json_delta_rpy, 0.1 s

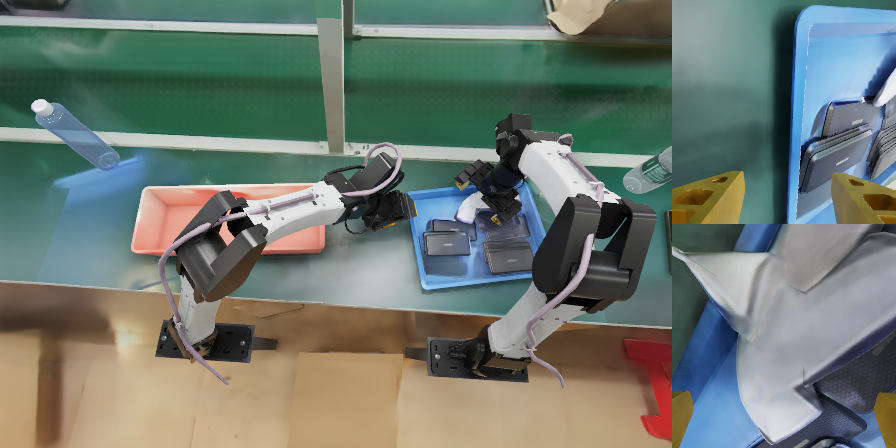R 359 -319 48, 3 0 -100, -73 -68 -2, 94. L 302 -126 58, 10 -61 -78, 15 -77 62, 43. Camera 5 -7 800, 34 4 -94, 6 -100 -2

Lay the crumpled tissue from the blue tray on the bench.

{"right": {"position": {"x": -0.5, "y": -0.6, "z": -3.8}, "rotation": {"roll": -0.1, "pitch": 0.0, "yaw": -0.1}}, "left": {"grip": 0.45}}
